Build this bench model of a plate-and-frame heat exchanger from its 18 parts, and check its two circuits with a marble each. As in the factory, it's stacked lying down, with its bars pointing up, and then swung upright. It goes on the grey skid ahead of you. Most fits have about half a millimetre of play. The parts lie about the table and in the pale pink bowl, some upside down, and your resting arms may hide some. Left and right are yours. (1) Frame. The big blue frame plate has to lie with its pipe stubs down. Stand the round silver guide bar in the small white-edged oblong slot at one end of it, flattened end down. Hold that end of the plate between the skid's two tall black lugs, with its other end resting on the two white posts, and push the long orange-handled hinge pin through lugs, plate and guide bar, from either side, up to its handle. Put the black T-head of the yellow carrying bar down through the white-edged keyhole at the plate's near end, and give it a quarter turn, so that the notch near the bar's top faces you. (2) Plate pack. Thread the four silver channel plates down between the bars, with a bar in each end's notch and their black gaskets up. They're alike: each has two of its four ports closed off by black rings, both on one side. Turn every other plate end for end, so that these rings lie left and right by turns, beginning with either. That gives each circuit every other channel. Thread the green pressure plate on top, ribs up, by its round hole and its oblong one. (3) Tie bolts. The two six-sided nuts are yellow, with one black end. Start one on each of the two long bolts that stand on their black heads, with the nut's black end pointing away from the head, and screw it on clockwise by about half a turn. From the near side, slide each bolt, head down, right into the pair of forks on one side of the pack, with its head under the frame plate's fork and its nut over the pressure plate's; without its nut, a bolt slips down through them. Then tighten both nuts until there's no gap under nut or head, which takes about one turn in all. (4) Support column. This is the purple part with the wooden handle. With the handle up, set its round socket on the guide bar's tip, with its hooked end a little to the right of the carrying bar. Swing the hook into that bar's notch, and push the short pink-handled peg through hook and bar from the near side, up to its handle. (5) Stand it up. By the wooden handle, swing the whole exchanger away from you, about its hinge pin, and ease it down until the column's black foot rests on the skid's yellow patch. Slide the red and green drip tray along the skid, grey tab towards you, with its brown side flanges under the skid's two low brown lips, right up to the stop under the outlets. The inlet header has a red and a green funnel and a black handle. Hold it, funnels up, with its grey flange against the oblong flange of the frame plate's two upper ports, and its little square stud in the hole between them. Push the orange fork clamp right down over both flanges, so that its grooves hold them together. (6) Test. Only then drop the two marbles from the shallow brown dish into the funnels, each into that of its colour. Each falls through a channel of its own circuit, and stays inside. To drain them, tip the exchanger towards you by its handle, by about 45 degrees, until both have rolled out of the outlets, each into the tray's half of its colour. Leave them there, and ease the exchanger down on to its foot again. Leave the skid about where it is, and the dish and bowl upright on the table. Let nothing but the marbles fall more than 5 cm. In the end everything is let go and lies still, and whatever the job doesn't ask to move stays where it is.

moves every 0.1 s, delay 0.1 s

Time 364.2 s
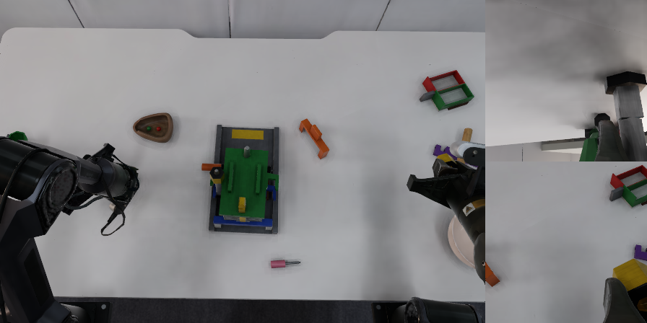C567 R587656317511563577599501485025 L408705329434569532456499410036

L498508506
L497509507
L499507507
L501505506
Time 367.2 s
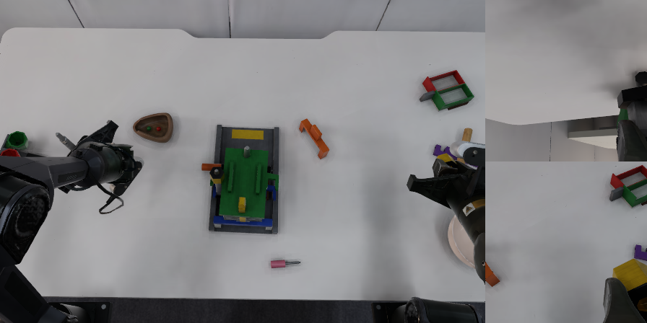C567 R587656317511563577599501485025 L417689341442569543446507416014

L534472519503508501490
L523479512502505501490
L524480512502506501490
L528479513502507501490
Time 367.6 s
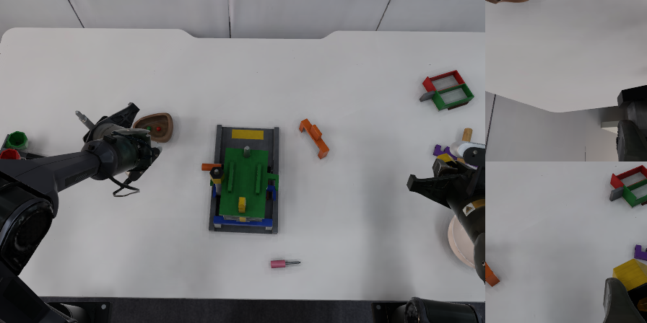C567 R587656317511563577599501485025 L426683347445567550439508421014

L535476515502508500490
L527481511502506500490
L528484509501506500490
L531484509501506501490
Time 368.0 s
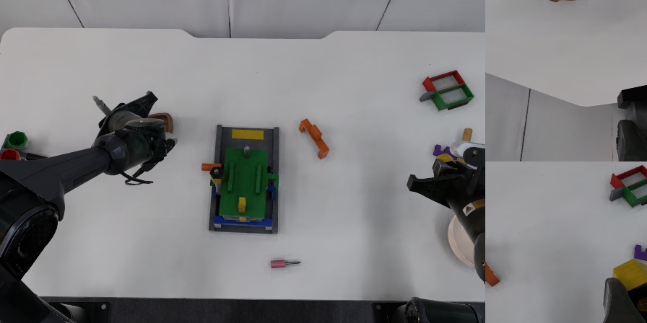C567 R587656317511563577599501485025 L436677352450566556432511427014

L538482511501508501490
L529487507501506501490
L530488505500506501490
L533488505500506501490
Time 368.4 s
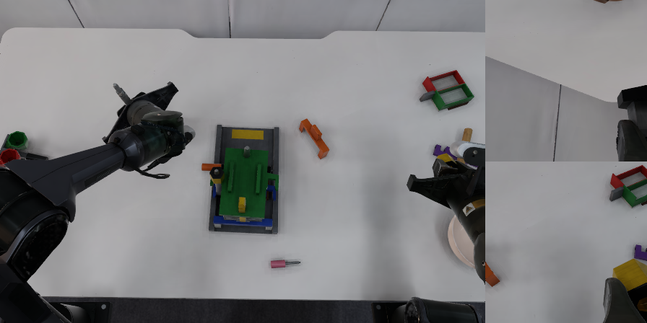C567 R587656317511563577599501485025 L446673356455565561427512433014

L540487506500508501490
L531489504500506501490
L531490502500506501490
L534490502500507501490
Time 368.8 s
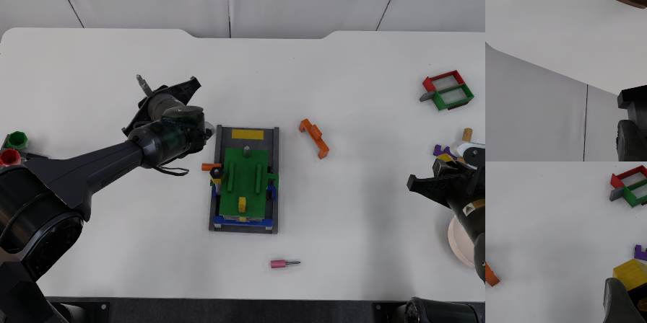C567 R587656317511563577599501485025 L457670359460565565422513439014

L541490502500508500490
L532491501500507500490
L533492499499507500490
L536493498499507501490
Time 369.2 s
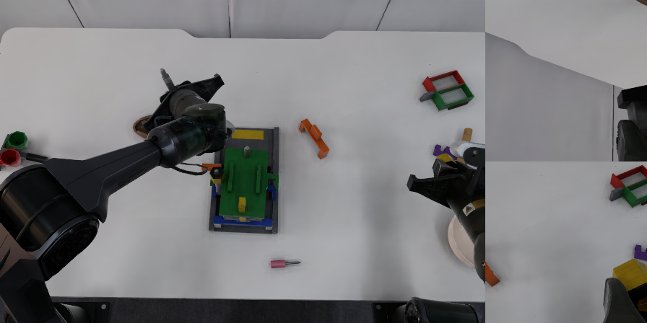C567 R587656317511563577599501485025 L469668360466565568417513446014

L543492497499508501490
L533494496500506501490
L533495495499507501490
L536495494499507501490
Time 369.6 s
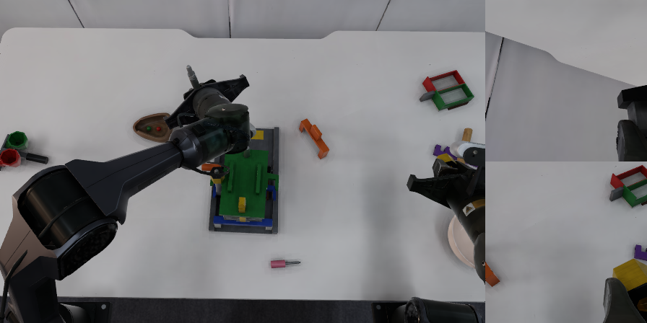C567 R587656317511563577599501485025 L481667360471565571413513453014

L543495493499508501490
L533495493500507500490
L533497491499507501490
L535498491499507501490
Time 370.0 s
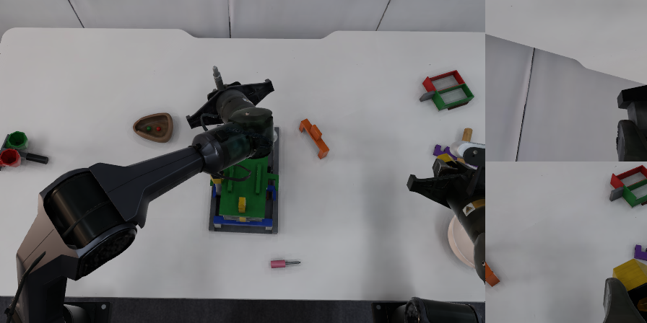C567 R587656317511563577599501485025 L492667359477565573409512460014

L543498489499508501490
L533498490499507501490
L533500488499507501490
L535501487499507501490
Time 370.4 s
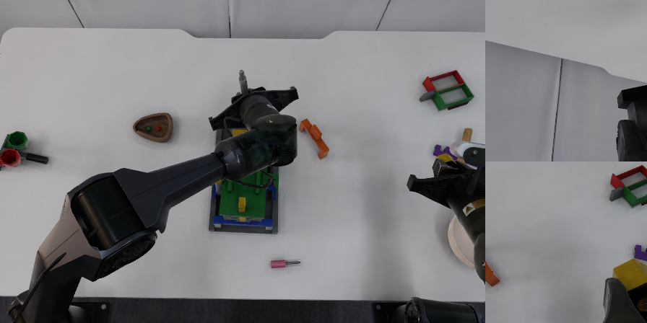C567 R587656317511563577599501485025 L504667357482565574406511467014

L541502484499508501490
L532501486499507501490
L531502484499507501490
L533504483499507501490
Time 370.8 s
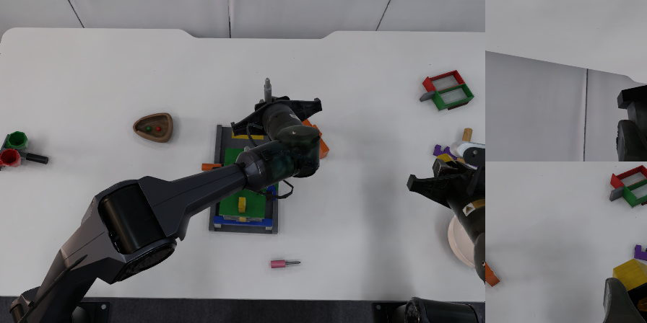C567 R587656317511563577599501485025 L515669354487565575404510475014

L539506481499508501490
L530504484499507501490
L529506482499507501490
L531507480499507501490
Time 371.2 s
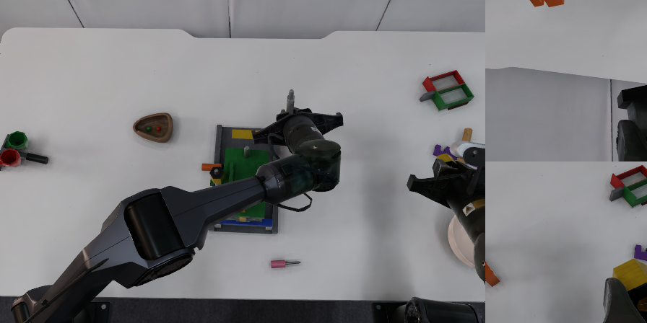C567 R587656317511563577599501485025 L526673349492566575402509482014

L536509478499508501490
L528507481499506501490
L527509479498506501490
L527512478499506502490
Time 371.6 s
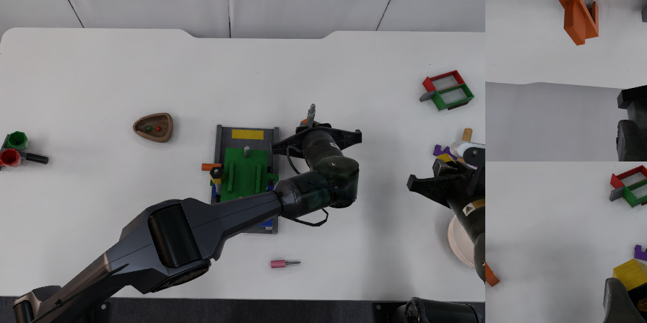C567 R587656317511563577599501485025 L536677344497566575401508489014

L531515476499508502490
L525511479499507502490
L523513479499506502490
L523516478499506501490
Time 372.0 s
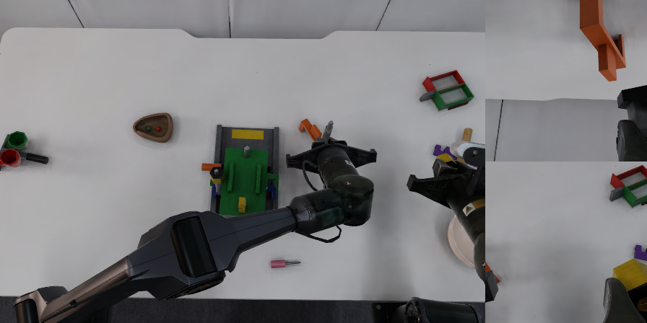C567 R587656317511563577599501485025 L544683338501567574400505496014

L526521475499507502490
L520515480499505502490
L518518480499505502490
L516520481499505501490
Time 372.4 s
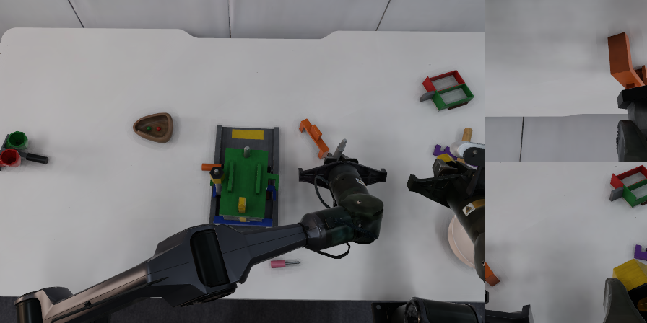C567 R587656317511563577599501485025 L550691333504568574400503502014

L515519483499505501490
L513520486499504500490
L511517489499503500490
L510514492
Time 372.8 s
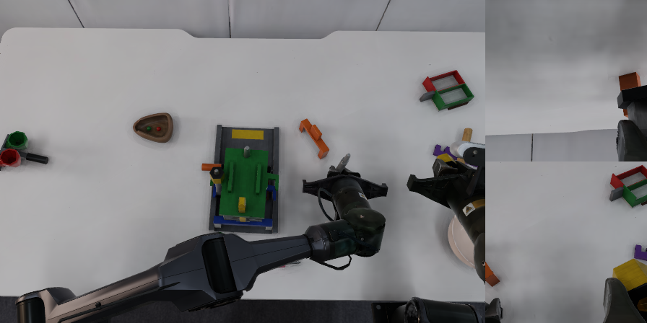C567 R587656317511563577599501485025 L552700329503568573400500505014

L508511493
L507508494
L507505495
L507503495
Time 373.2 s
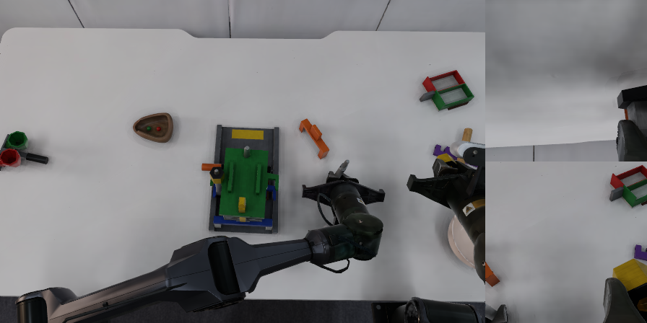C567 R587656317511563577599501485025 L553705329503569572400499505014

L507500495500502498490
L507500496500502497490
L507501496
L505502497
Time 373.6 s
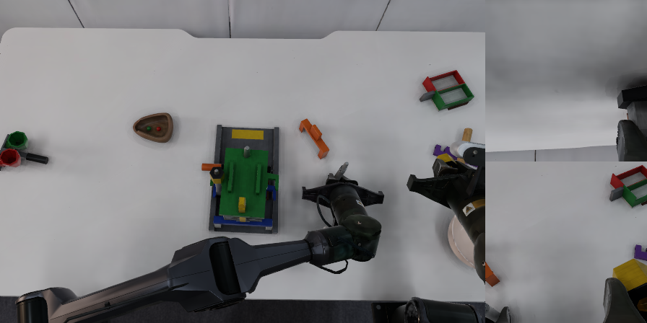C567 R587656317511563577599501485025 L553707328504569572400500506014

L504500497
L504498497
L504497497
L503497497
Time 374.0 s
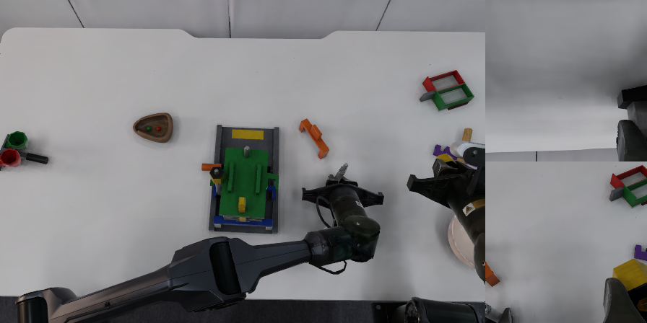C567 R587656317511563577599501485025 L554708328505569572400501506014

L504497497
L503497497
L503497497
L503497498
L502498498
L502498499
L501498500
